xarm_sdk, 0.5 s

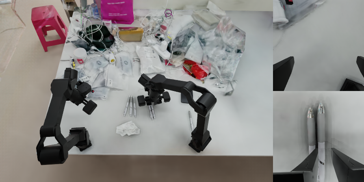R 235 -75 28, -2 -2 -100, 18 -98 1, 18. L 177 302 147, 16 -10 -98, -58 -82 -1, 86. Camera -194 35 913, 51 -1 -86, 1 -100 1
right.set_servo_cartesian([234.9, -75.2, 28.3, 179.4, 1.4, 10.5])
right.set_gripper_position(175)
left.set_servo_cartesian([176.7, 301.6, 147.4, -179.5, -11.1, -35.5])
left.set_gripper_position(849)

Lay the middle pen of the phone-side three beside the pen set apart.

right.set_servo_cartesian([235.7, -77.6, 14.4, 179.2, 1.3, 10.6])
right.set_gripper_position(188)
left.set_servo_cartesian([176.6, 301.6, 147.3, -179.5, -11.1, -35.5])
